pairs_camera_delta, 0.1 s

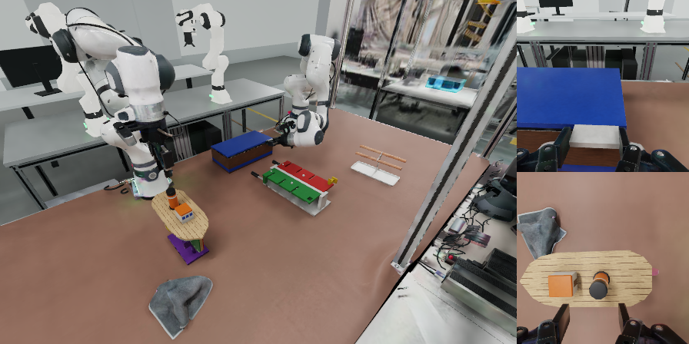R -301 -5 768, 3 85 53, -66 -39 65, 54. L 74 -183 1412, -63 -5 78, 73 -38 57, 51. Camera 775, 0 -82 -58

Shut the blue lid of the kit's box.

R: position x=-1 y=+3 z=+1 rotation rx=+0.2 ry=-0.3 rz=+0.0 grip=+1 | L: position x=-2 y=+12 z=+8 rotation rx=+3.7 ry=-0.8 rz=+2.9 grip=-40
